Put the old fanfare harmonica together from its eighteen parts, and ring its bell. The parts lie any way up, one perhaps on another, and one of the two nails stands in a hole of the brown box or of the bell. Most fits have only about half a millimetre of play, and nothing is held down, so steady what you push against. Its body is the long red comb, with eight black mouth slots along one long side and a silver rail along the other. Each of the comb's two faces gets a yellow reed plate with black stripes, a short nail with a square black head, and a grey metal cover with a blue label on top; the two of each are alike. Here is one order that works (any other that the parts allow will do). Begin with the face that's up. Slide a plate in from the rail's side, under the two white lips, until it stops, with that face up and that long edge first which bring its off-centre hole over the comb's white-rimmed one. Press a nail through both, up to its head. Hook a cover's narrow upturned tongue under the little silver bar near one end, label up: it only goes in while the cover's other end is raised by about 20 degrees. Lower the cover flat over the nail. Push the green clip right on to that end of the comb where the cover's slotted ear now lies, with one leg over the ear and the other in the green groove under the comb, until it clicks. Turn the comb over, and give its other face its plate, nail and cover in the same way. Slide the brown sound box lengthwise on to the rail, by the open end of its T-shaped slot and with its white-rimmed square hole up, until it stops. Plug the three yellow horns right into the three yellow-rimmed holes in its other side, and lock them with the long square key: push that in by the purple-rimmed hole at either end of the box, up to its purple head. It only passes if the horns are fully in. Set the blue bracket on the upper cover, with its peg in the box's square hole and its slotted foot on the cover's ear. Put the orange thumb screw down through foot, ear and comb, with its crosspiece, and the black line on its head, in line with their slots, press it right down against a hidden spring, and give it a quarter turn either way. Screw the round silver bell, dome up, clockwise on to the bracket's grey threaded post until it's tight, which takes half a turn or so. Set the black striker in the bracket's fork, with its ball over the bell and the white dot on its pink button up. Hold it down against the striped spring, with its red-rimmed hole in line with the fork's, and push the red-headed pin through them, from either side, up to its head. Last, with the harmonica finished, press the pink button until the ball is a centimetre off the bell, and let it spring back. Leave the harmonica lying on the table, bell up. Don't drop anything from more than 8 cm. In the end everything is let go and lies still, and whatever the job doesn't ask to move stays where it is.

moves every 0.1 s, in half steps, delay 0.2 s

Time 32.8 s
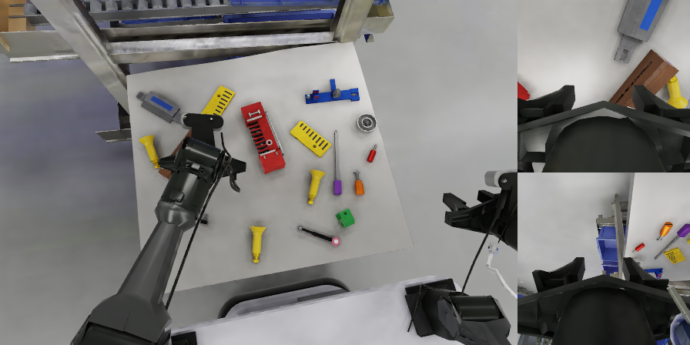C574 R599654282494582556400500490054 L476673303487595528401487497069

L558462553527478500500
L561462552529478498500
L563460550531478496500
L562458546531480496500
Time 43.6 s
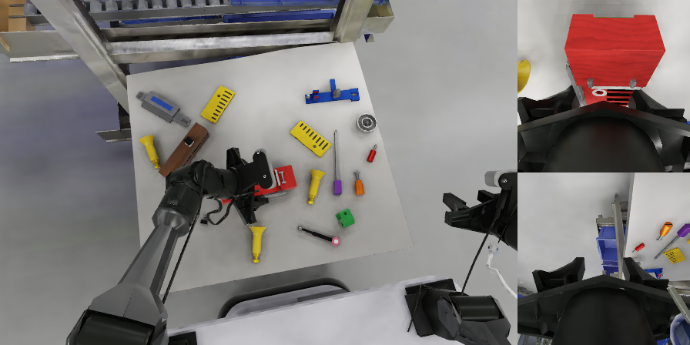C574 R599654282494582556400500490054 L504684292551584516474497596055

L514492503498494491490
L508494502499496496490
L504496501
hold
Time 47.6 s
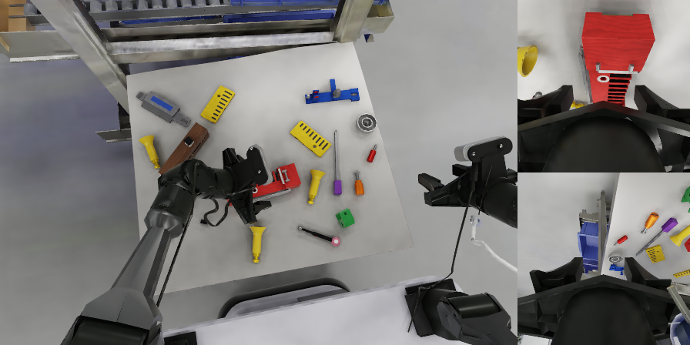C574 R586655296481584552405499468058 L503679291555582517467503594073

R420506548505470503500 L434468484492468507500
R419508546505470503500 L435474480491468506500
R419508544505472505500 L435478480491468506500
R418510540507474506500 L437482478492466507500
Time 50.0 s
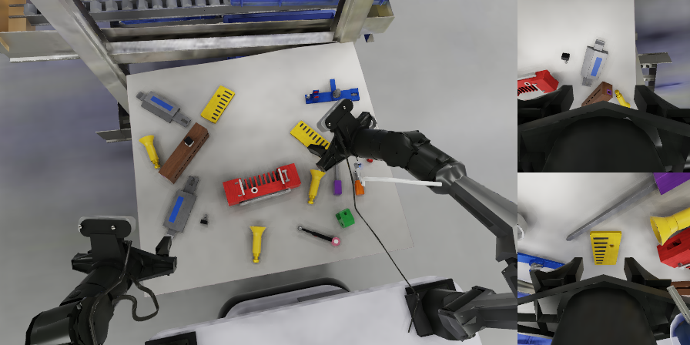C574 R537678321454580540434500425058 L449655258500586551400503495073

R501502494 L448506487502468509500
R501504496 L446506486502468509500
L454506496500476508500
L457506499500480508500
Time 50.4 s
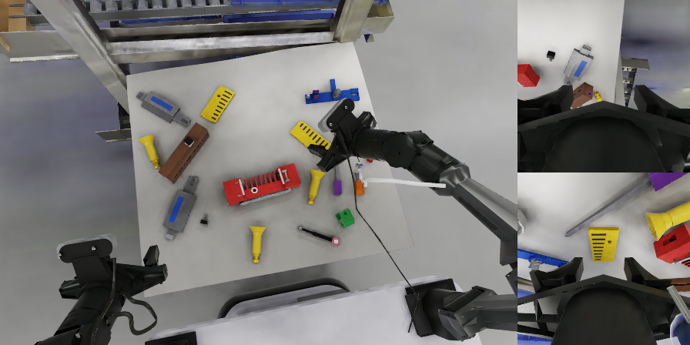C574 R537678320454580539435499424058 L444655252491585552402503478073

L461506502500482508500
L459506501500482508500
L461504502500484508500
L460504504500484510500
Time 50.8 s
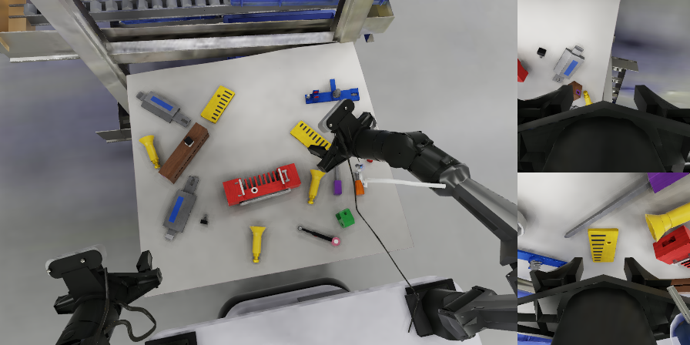C574 R537678320454580539435499424058 L442655250487584552405504469073

L460504504500484510500
L460504504500484510500
L465504509498490510500
L468504514498494510500
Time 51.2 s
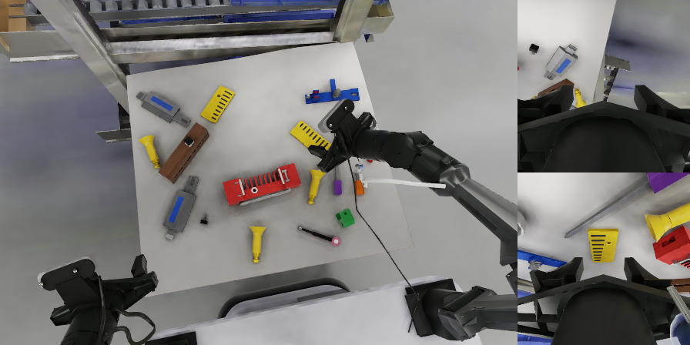C574 R537678320454580539435499424058 L441654247482583553408505462073

L470504516496496509500
L470504518498496510500
L470504518498496510500
L470504518498498510500
L474504517498498508500
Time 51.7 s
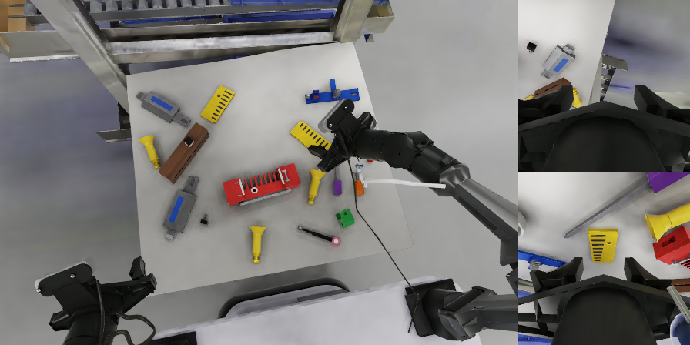C574 R537678320454580539435499424058 L440654246481583553408504460073

L483502515
L492500509
L497498505
hold
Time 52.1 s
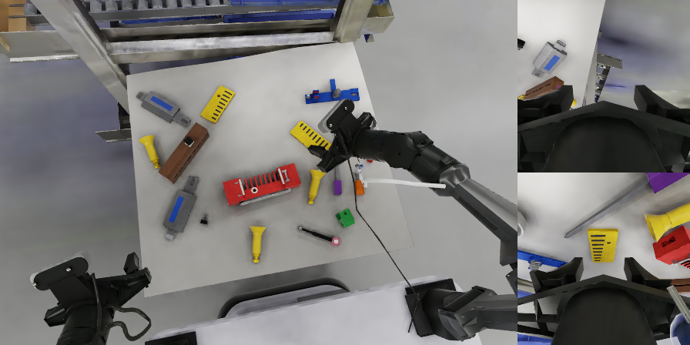C574 R537678320454580539435499424058 L437655248478583552409501459073

hold
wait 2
R503514507
R506526511502502500500
R506526511
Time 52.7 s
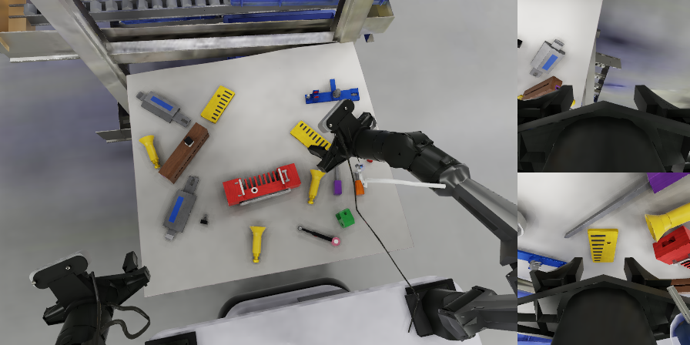C574 R537678319454580539435499424058 L436655248477583552409501459073

R504530509
R503532507
R503528507
R503526507
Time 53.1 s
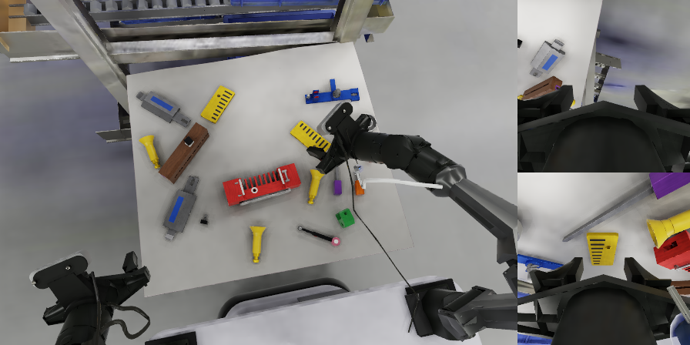C574 R537681320453579540435499424058 L436655248477583552409501459073

R501526504
R499528504
R499524504
R498522502
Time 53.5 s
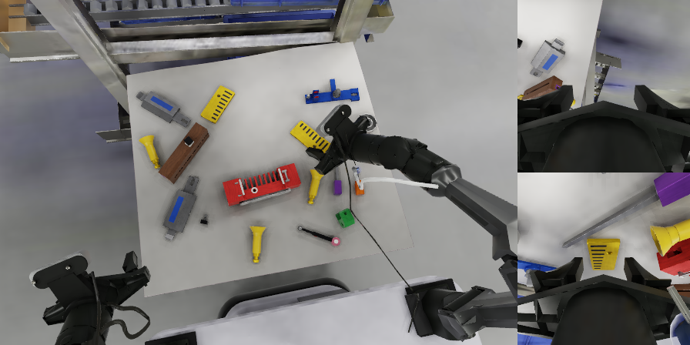C574 R537684320453579540435500424058 L436655249477582552409501459073

R494522501498498500500
R496520499
R498516500
R500512500
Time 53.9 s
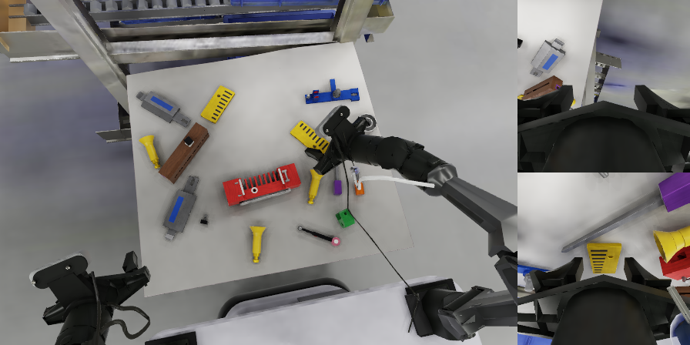C574 R536685321453578540435499424058 L436655249477582552409501459073

R500512500
R500512500
R500512500
R500508500
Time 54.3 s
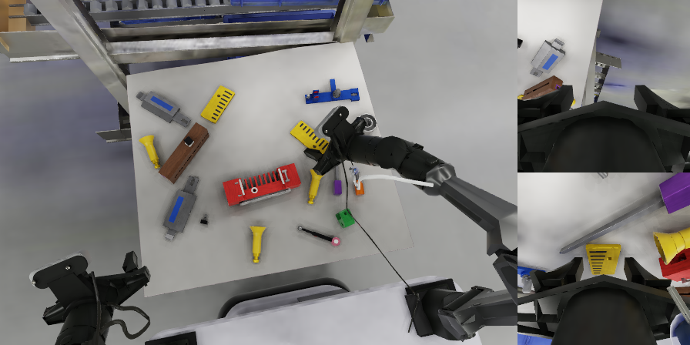C574 R536686321453578540435499424058 L436655249477582552409501459073

R500504500
hold
hold
R500502500500500498460
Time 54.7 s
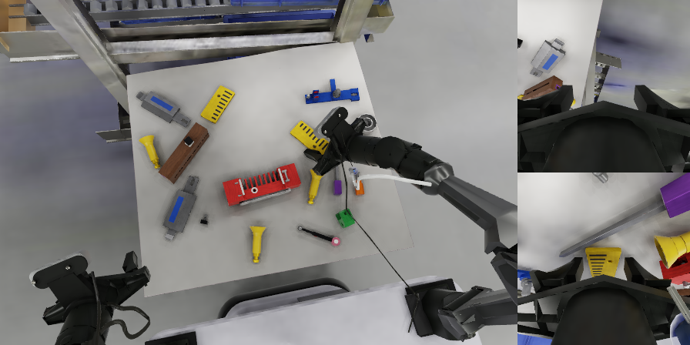C574 R536687321453579539435499424058 L436655249477582552409501459073

R500502500500500498460
R500502498500500500460
R500502498498500500460
R500502498498500500460
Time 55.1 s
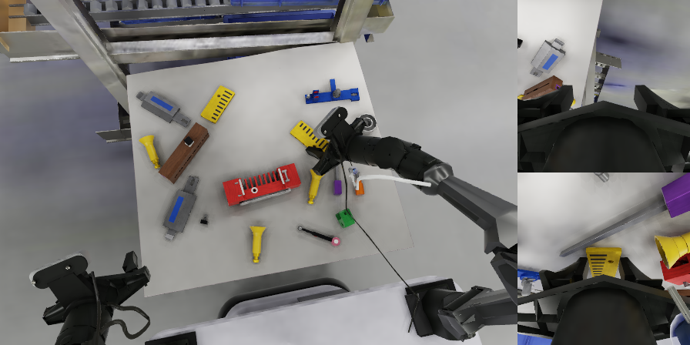C574 R536687321453579540435500424043 L436655249477582552409501459073

R500502498498500500460
R499472496495502503490 L507500526505514505482
R498442491493504505490 L513498554510526512482
R496446491495504505490 L512500548510524512490
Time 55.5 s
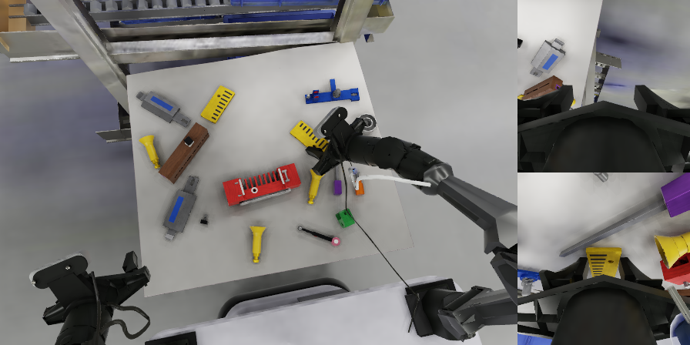C574 R536687321453579540434499425043 L436655249478582552408500460066

R491438486491512514490 L517502555512526513500
R485438483485520521490 L520504559513530515500
R481436475478526528490 L528504569514538519500
R477434473475528531490 L534504573516540522500
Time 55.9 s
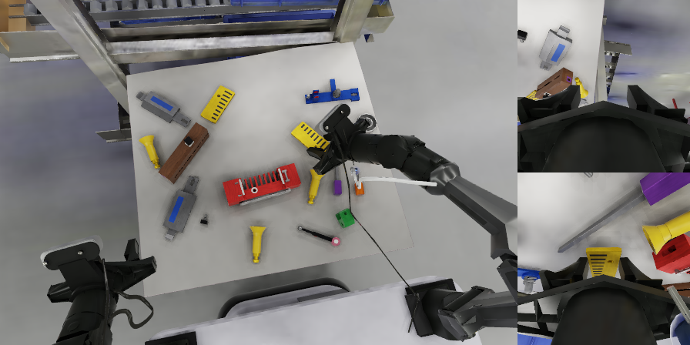C574 R536682318453581535431491429043 L439654259481577561403496475056

R476438470473528531490 L542502572520540521500
R474438468473528533490 L546500571522538521500
R472438467471528533490 L551496568523538519500
R473440466471528533490 L554494565524538520500
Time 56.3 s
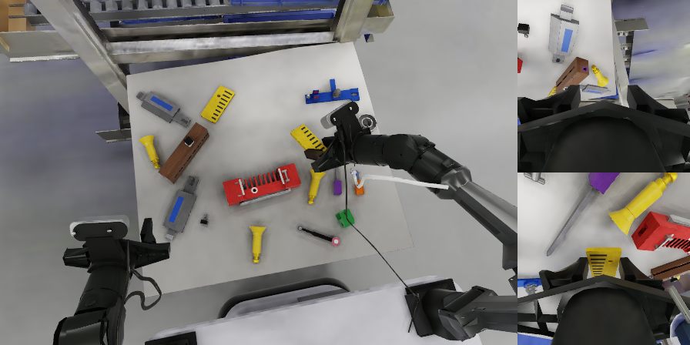C574 R533676313448580530423471443043 L445655271488570570401486497056

R473442464469526532490 L559490560526538520500
R473442464466526534490 L564490557526538520500
R471442461464524533490 L569486551529536518500
R472442459464524533490 L572484548531536517500
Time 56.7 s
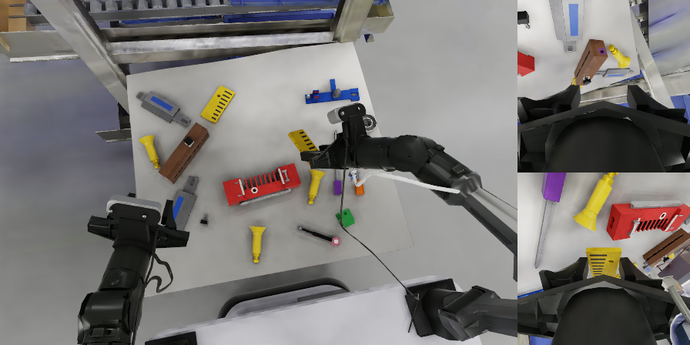C574 R530670307441576525421451462043 L454656281497562579405473517056

R472440457465522531490 L575482543534534515500
R473440455462522533490 L576480539533536517500
R472442451460520532490 L579476531535536518500
R472442451458520532490 L582472526535536516500
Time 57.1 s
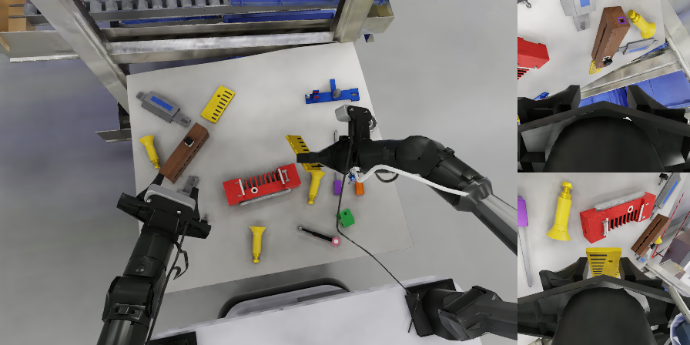C574 R527663302433572520425435484043 L466656288509552585413462532056

R472442449458518532490 L586470518538534514500
R474442448456516532490 L587468512540534515500
R475440446456514532490 L589468507542532513500
R473438445454514531490 L587466502541530509500
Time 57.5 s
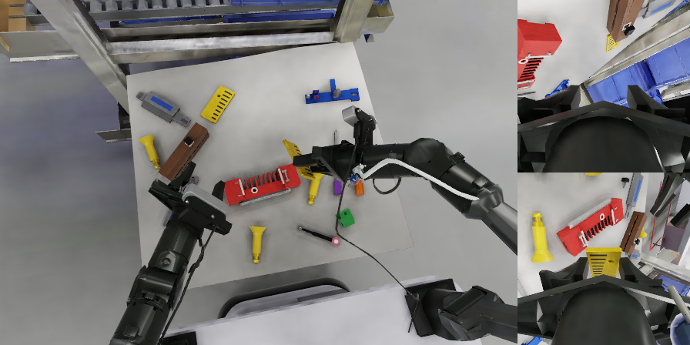C574 R523656296426566515435425507043 L481656292523541588427448543056

R473436443454512531490 L587462494541530507500
R475436444454510531490 L584458487544530505500
R481450455466506523490 L556460487535520501500
R486466468478502518490 L548458484533518501500
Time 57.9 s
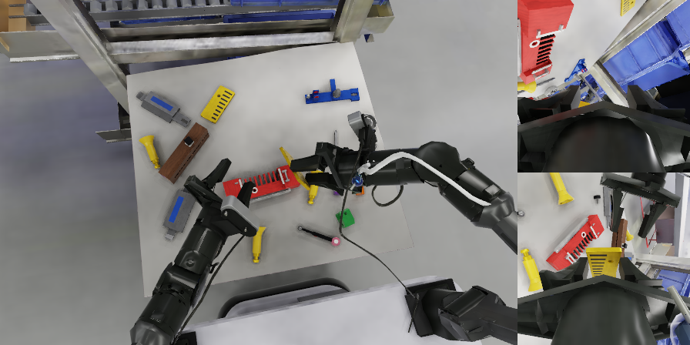C574 R521649290419558509446421529043 L496656293537529588440435546056

R490476478487498512490 L545458481531516500500
R492480482492496510490 L545460479531516498500
R492480482494496509490 L535460481527512498500
R491480484494496509490 L527460481526510495500
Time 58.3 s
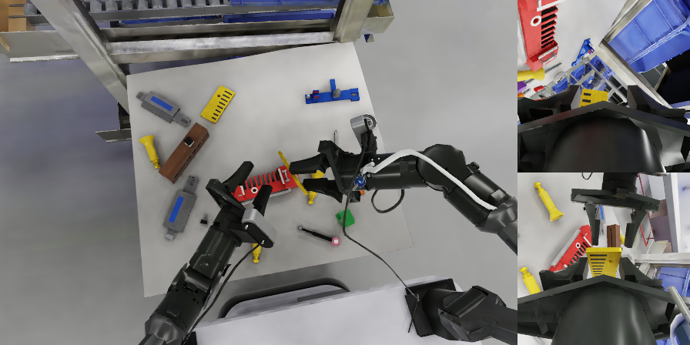C574 R520647288418556508450421536043 L504655291546521587447428545056

R493484486494496507490 L522460482524508495500
R496490491497496505490 L518460483522506494500
R497494495 L514462484520506494500
R498496500 L511462486518504494500
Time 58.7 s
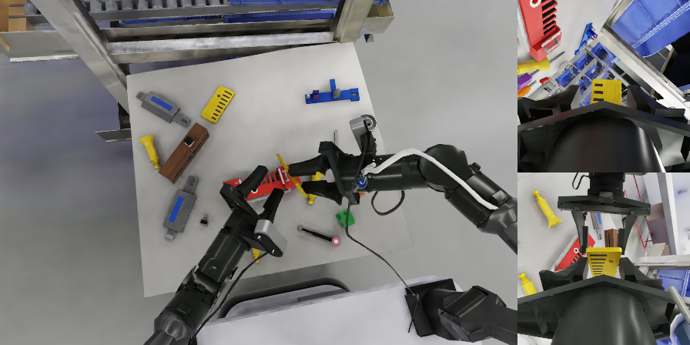C574 R519645286416553505452421537043 L509654289551516585452423543056

L509462488518504492500
L511462486518504492500
L505462487516502491500
L501462488514502491500
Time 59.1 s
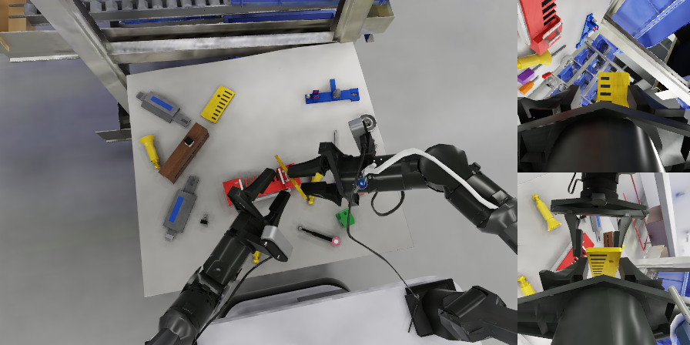C574 R519645286415553504452420537043 L512654288553513584454421541056

L495462493512500490500
L493462494510498490500
L493464494510498490500
L493464494510498490500
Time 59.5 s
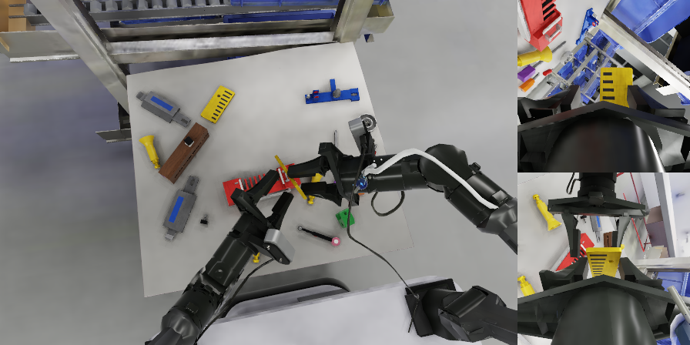C574 R519645286415553504452420537043 L513654287554512583455421541056

L493466494510498492500
L495474495508498493500
L497484497
L498494500
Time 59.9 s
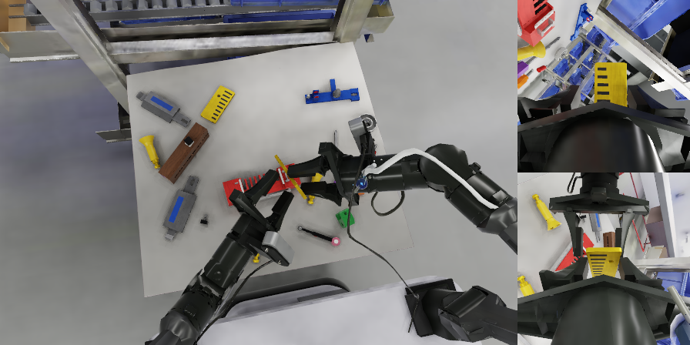C574 R518645286415553504452420536043 L513650287554507584452421537056

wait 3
L503500505498500502500
L506500509497498503500
L511498515495496503500
L511496515
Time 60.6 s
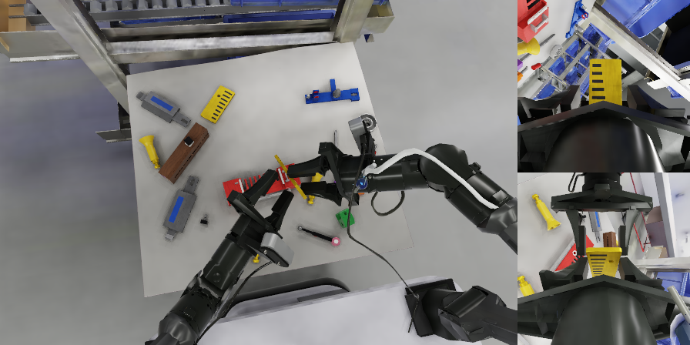C574 R518645286415553504452420536043 L513650287554506584452421537056

L511494517
L513496517500500500500
L513500515
L510502512
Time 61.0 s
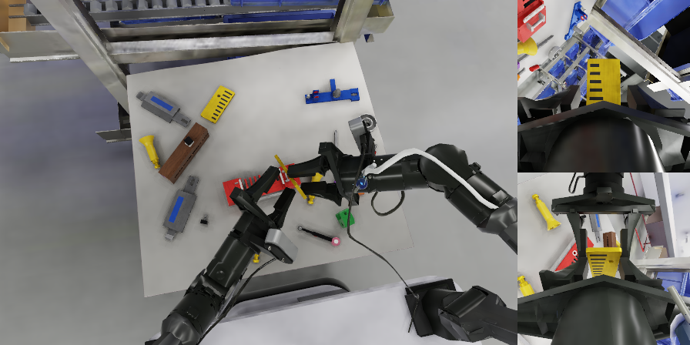C574 R518645286415553504452420536043 L514648289552507585451421536056

L509500508
L507498508
L507498506
L507498506
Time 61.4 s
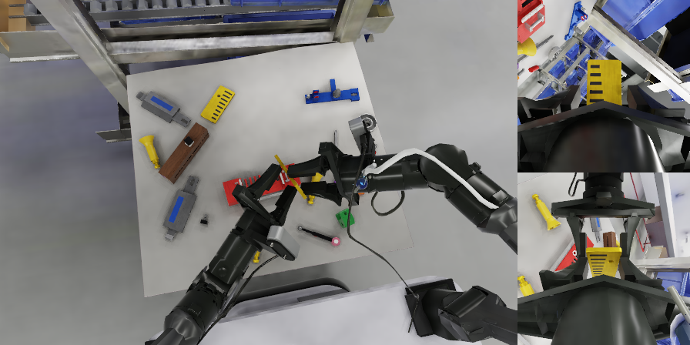C574 R518645286415553504452420536043 L514649289552507585451421537056

L505498505
L503500503
hold
hold
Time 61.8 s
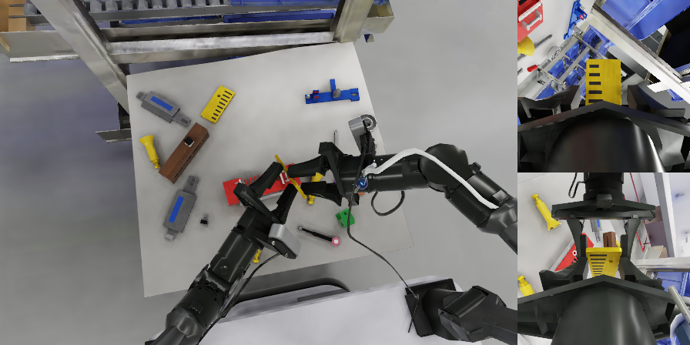C574 R519645286415553504452420536043 L515649290552507585451421536056

hold
L500500500500500500460
L500500500500500500460
L500500500500500500460
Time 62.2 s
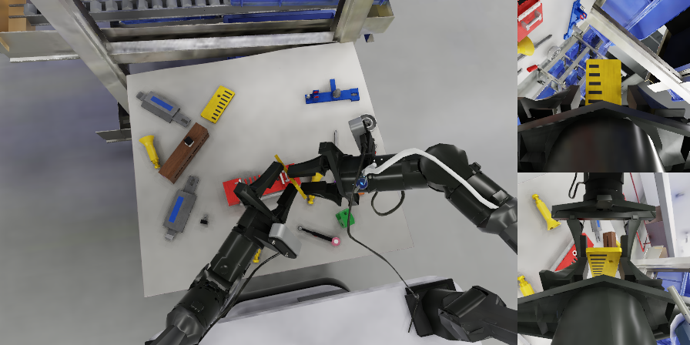C574 R518645286415553504452420536043 L515649290552507585451421537043

L500500500500500500460
L500500500500500500460
hold
hold
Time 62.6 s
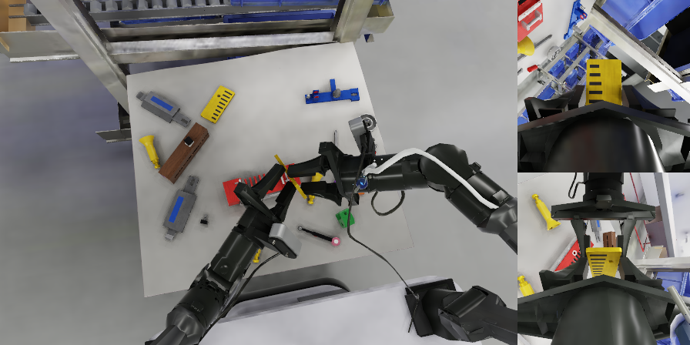C574 R518645286415553504452420536043 L515649290552507585451421537043

hold
hold
R500500500500500500514
R500500500500500500509
R500500500500500500508
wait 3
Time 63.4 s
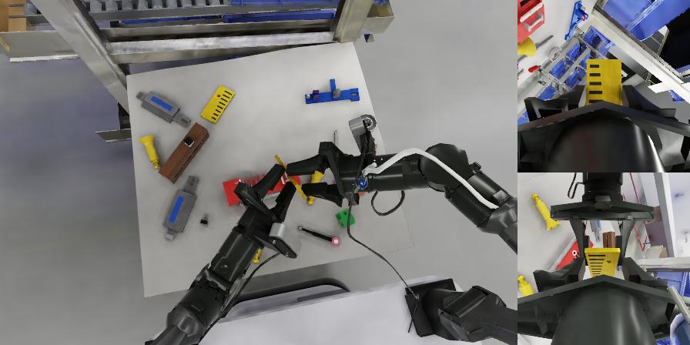C574 R518645286415553505452420536053 L515649290552507585452421537043

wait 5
R515492499500502500510 L494498507490496490490
R529484500500502500510 L491500514478494477490
R543478501493504496506 L488502520470490469490
R551478501485504493500 L485502521467488464490
R538494506474510486500 L483504521465486464490
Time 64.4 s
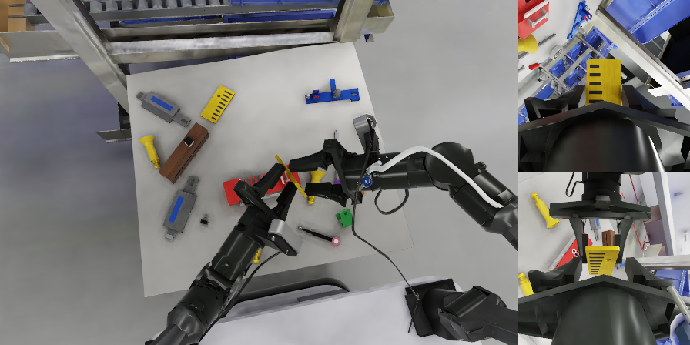C574 R522643287415552505453420538062 L515650291552510585445428543043

R524510513466514485500 L481504521465486464490
R508526518461518481500 L482506519465486464490
R501540523458518479500 L482504519465484464490
R498548526456520476500 L482504517465484464490
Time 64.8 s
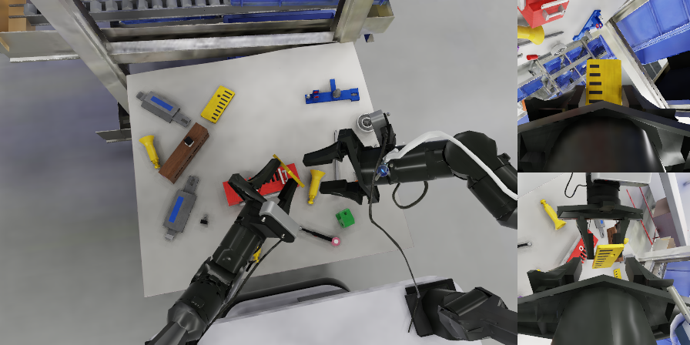C574 R526642289419558502451430552062 L514652294549518585430449550043

R497550526458522477500 L482504517465484464490
R497550526460524475500 L483506515465484464490
R495552523460524475500 L483506513466484466490
R495554523463526474500 L483506511466482466490
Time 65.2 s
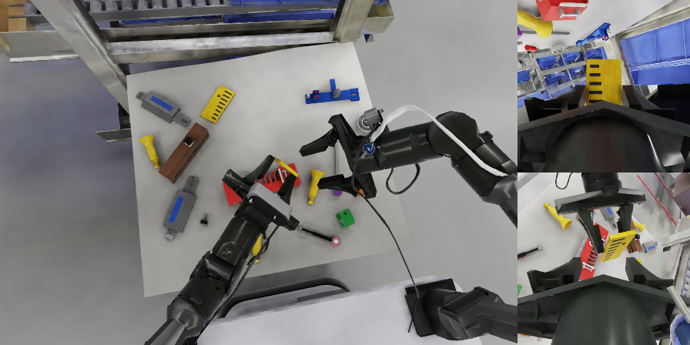C574 R526648294426567497452450572062 L513654296546526585419474552043

R495556522463526474500 L483508511466482466490
R496558520465528472500 L484508509466482466490
R496560518467528473500 L486508507466482466490
R497566514467526471500 L486510507466480466490
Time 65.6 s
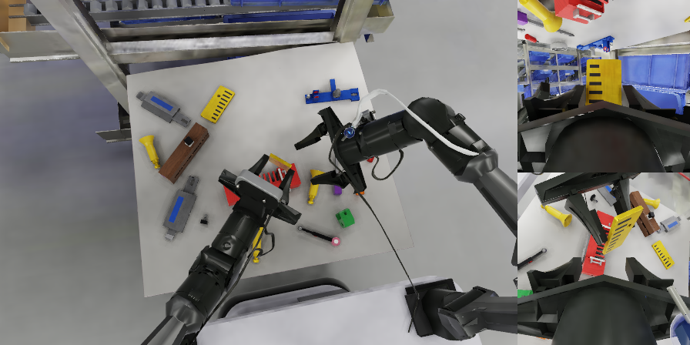C574 R524657298434575492458473587062 L511656297543534584411498546043

R497570512467526471500 L487512505466480466490
R496576501475520474500 L487514505466480468490
R495578493482512480500 L487516503464480468490
R498552491490506488500 L487518501464480470490
